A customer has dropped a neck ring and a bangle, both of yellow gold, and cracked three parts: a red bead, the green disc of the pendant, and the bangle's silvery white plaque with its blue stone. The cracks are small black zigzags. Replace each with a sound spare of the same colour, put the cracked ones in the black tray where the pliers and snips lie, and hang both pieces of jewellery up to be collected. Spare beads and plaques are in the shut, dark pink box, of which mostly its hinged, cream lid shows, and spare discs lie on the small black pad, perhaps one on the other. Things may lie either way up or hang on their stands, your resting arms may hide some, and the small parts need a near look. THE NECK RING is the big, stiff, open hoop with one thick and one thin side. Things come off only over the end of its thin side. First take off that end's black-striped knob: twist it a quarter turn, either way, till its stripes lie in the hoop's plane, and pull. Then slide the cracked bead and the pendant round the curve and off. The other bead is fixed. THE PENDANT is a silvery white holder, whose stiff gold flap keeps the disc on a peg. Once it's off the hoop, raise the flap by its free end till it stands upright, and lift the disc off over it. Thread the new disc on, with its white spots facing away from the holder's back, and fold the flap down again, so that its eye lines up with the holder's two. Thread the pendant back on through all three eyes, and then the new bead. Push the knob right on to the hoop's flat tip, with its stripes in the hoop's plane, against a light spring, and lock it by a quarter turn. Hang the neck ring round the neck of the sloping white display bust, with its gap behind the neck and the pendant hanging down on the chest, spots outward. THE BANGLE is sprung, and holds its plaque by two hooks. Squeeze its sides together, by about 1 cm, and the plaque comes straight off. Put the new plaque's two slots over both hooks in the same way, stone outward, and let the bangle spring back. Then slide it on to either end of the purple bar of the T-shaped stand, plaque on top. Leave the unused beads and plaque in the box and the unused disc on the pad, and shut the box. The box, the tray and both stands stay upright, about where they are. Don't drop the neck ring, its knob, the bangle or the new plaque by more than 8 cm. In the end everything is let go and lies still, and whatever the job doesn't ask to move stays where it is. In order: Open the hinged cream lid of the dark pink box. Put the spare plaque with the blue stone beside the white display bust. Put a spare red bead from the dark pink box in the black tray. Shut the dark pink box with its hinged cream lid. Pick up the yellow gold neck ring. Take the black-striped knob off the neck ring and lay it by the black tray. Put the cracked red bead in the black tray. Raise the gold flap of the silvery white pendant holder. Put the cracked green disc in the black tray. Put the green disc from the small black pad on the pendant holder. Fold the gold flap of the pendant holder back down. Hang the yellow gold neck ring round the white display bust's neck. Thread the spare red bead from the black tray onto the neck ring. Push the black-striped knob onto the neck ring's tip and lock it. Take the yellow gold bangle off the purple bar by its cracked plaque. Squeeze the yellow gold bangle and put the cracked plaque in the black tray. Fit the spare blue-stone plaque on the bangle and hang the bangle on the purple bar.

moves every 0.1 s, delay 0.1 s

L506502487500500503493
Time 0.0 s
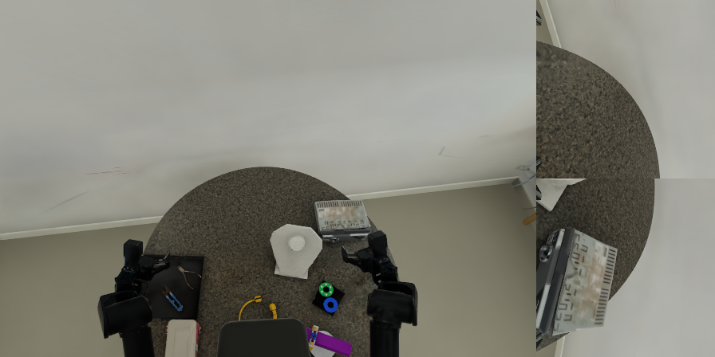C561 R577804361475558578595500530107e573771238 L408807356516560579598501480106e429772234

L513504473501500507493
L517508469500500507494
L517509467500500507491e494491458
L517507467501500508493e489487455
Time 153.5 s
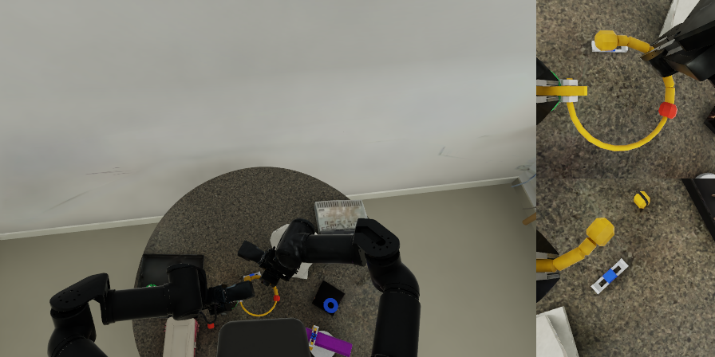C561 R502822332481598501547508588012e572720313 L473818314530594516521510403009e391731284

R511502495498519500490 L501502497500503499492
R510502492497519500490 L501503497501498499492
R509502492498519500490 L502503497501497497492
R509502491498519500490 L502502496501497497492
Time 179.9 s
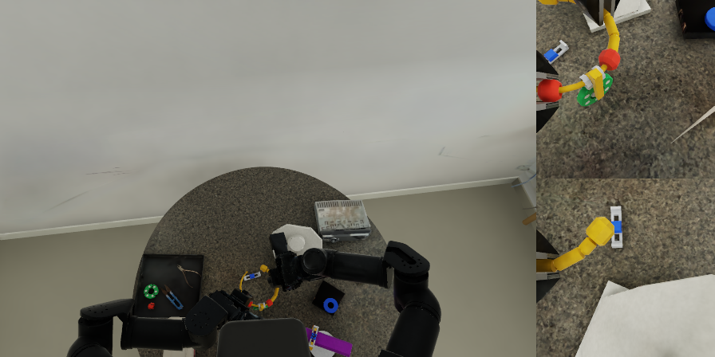C561 R510823330485599505597514520012e588731302 L485821314524594526450535420021e398747276

R498500495498506502490 L507501496500490498500
R498499496 L505500496500497498500
R497498498 L500499500500499499514
R496498499 L500500500500500500514
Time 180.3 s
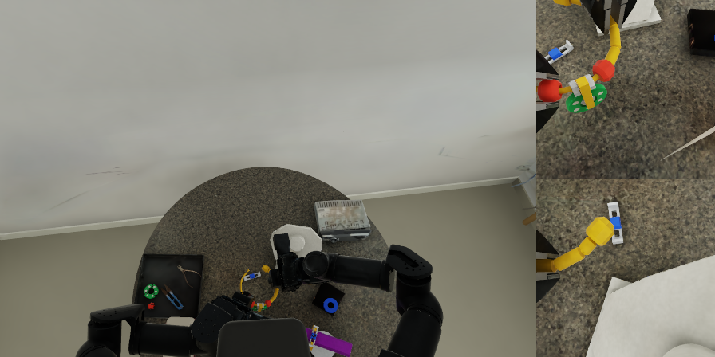C561 R510823329484599504598515513012e589732301 L487821313523593529461536415022e402751275

R496499499 L499500500500500500511
R496499498
R497499498
R497499498
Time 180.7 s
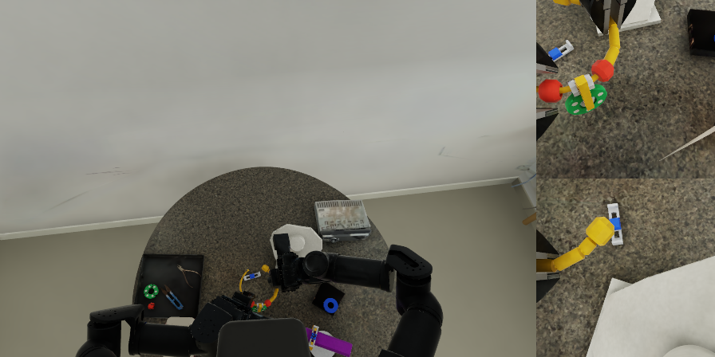C561 R510823329484599504598515513012e589732301 L487821313523593529461536415034e402751275

R498499499
hold
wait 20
L492490497500502501500
L484479494500503502500
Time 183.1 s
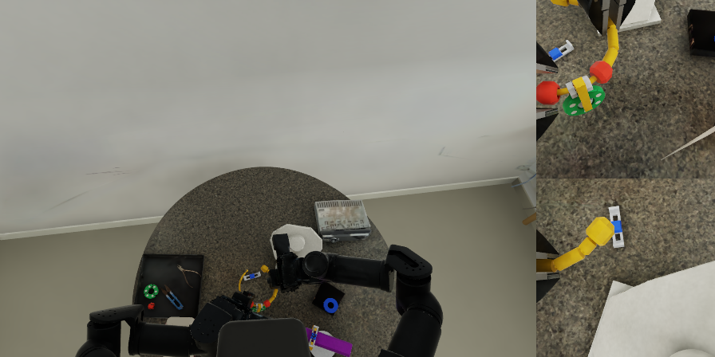C561 R509823328483599504598516513012e589732301 L486821313523593528460536415034e401750274

L473487499501507505500
L467500504501510506500
L461506507501510507500
L473504506501506505500
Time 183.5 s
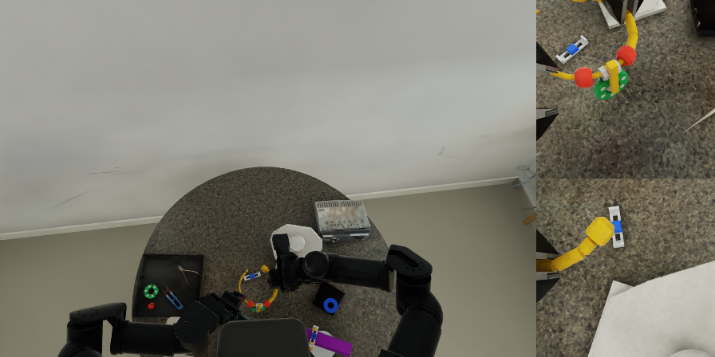C561 R509823328483599504598516513012e589732301 L476818313521594526449534421034e392743274

L473505505500506506500
R500500501501499500490 L469506505500509507500
R499500501 L461507508501510508500
R496500501503492504490 L465508509501513509500
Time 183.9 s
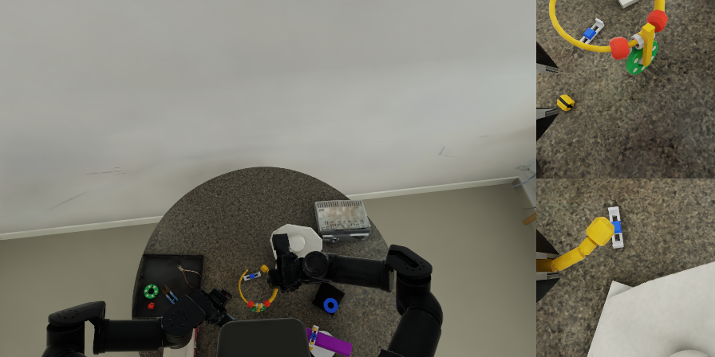C561 R509823329483598505598516514012e589732301 L465820314516596525437529428034e385736272

R493499502504485508490 L468510511500515510500
R495499504505483509490 L480510513500516511500
R496499507506484509490 L491510515500516511500
R497499505505486507490 L509510514499518510500
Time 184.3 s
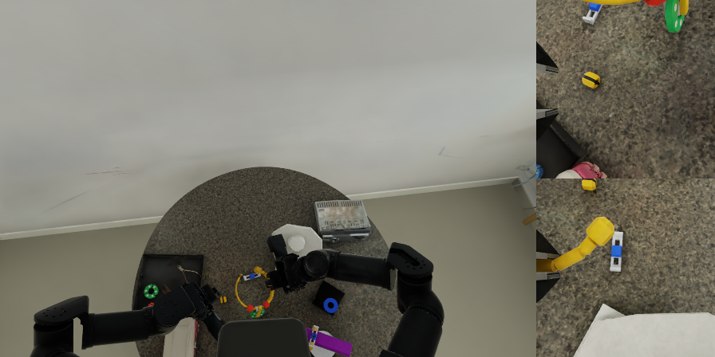C561 R505822329470595506590526534012e590730301 L455824318508597521420519443034e383730273

R498499504504488506490 L515509514499517509500e520509522
R500500503502493503490 L513505510500510506500e515508514
R501501503502494503490 L510506508500507504500
R499501503503492504490 L510507506499509505500
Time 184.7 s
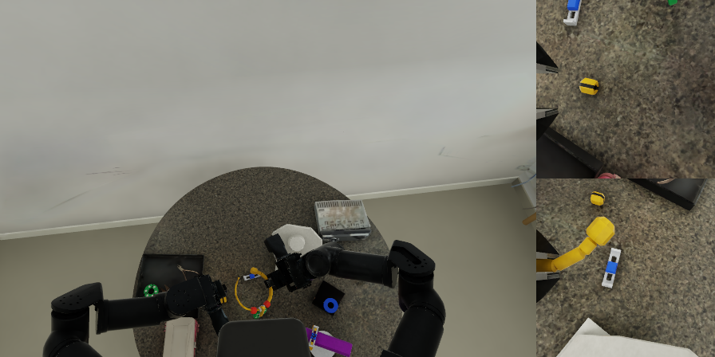C561 R503822330461592505581532549012e590729302 L460827322502598519409510460034e389733281

R499500503503493503490 L509507508499509505500
R500500503502494502490 L507505507500507504500
R501500502501497501490 L503503504500504503500
R501501503501496502490e501503498 L500504502500503502500
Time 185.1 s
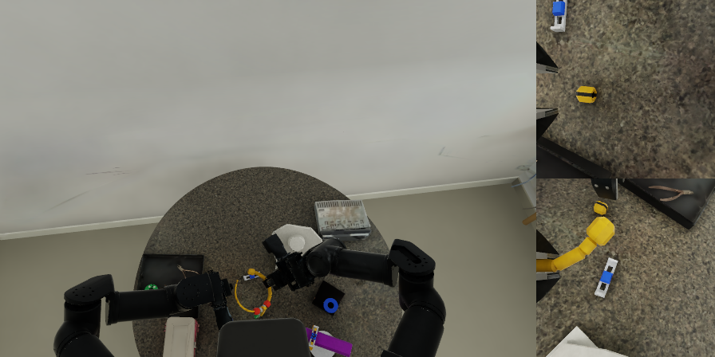C561 R502822330456590503575534557012e590728302 L463829324499598518405504470034e394734285

R500501503502494503490 L499505503500503502500
R499501503502495503490 L499507503500504502500
R499500502502494503490 L499506503500504502500
R499501502502494503490 L498506503500504503500
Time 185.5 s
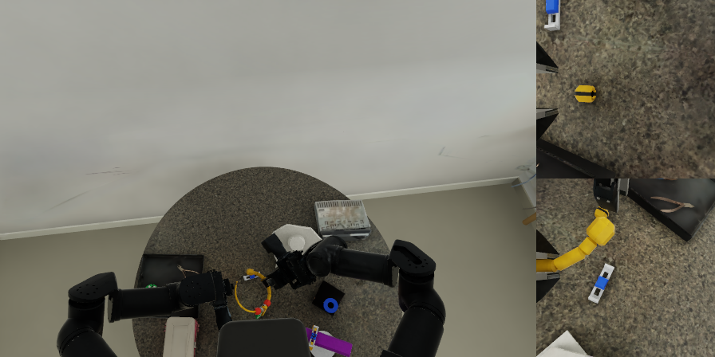C561 R501821330452587502568536563012e590728302 L463831325497598518403502474034e395734287

R501501502502496502490 L499504503
R502501502 L500502502
R502501501
R502500501
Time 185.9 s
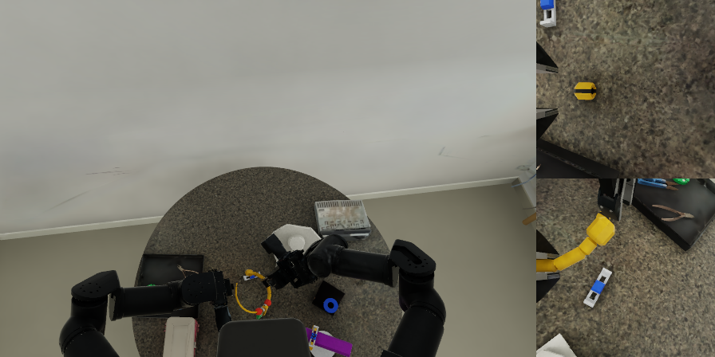C561 R500821331449586501564537567012e590728302 L462832325496598517403500476034e397734288

R502500501
R502500501
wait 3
R496500501502493504490 L501512493
R493499502504486507490 L503525485
